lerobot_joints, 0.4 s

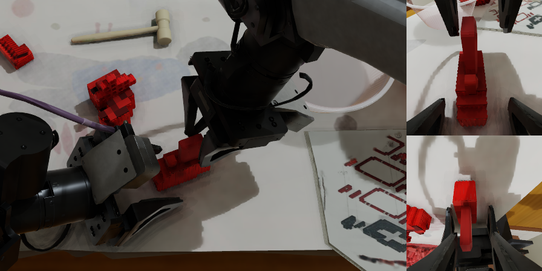R joints 30 109 78 -58 -26 99, 268 -37 84, -20 39 -90, -93 -37 4, 32. L joints -31 117 20 70 34 18, 255 8 20, 33 -86 -39, -94 -35 -2, 61. Camera -13 -7 699, 43 -5 -90, -2 -100 4
{"right_j1.pos": 29.9, "right_j2.pos": 108.8, "right_j3.pos": 77.8, "right_j4.pos": -57.7, "right_j5.pos": -25.7, "right_j6.pos": 98.8, "right_grip.pos": 36, "left_j1.pos": -31.3, "left_j2.pos": 117.3, "left_j3.pos": 19.7, "left_j4.pos": 69.5, "left_j5.pos": 34.1, "left_j6.pos": 17.6, "left_grip.pos": 68}

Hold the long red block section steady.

{"right_j1.pos": 31.0, "right_j2.pos": 108.7, "right_j3.pos": 75.4, "right_j4.pos": -51.7, "right_j5.pos": -25.9, "right_j6.pos": 99.9, "right_grip.pos": 35, "left_j1.pos": -32.4, "left_j2.pos": 121.0, "left_j3.pos": 21.8, "left_j4.pos": 72.8, "left_j5.pos": 31.8, "left_j6.pos": 15.9, "left_grip.pos": 63}
